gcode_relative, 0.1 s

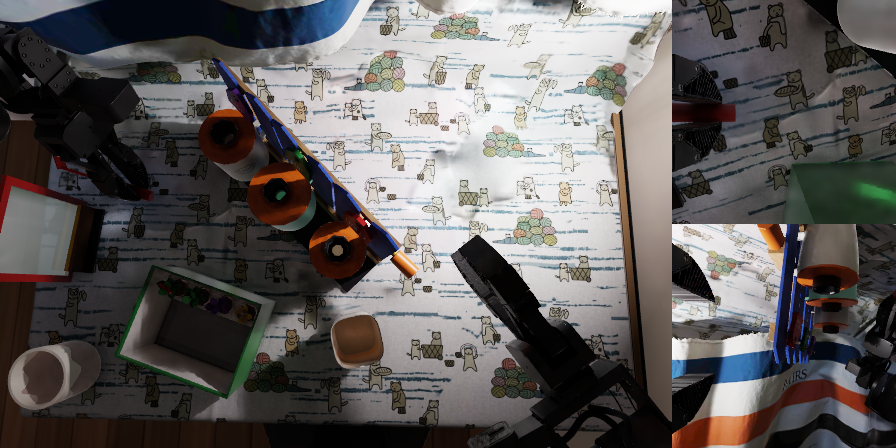R 199 -117 228, 81 58 -11, 4 15 99, 64. L 306 362 51, -44 -21 -87, -88 26 39, 17. Camera 157 24 691, 15 2 -99, 2 -100 -1

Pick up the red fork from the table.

T2 G91 G1 X-1.9 Y0.4 Z-6.0 A0.0 B0.2 C-0.2 S0.0
